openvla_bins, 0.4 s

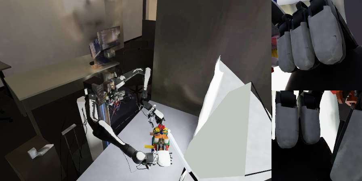R 170 454 1097, 11 -2 99, -99 -11 11, 35, tips 33 104 76, 35 44 80, 22 77 10, 38 76 -3, 52 74 -17. L 172 321 1378, -18 88 -43, 98 19 -2, 30, tips 32 -97 75, 33 -40 76, 21 -71 12, 35 -70 -1, 51 -70 -13. Camera 1092, 0 -85 -53

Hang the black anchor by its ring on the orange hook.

128 132 133 128 128 128 0 128 128 128 128 128 128 128 128 128 128 128 128 128 128 128 128 128 128 128 128 128 96 128 128 128 128 128 128 128 128 128 128 128 128 128 128 128
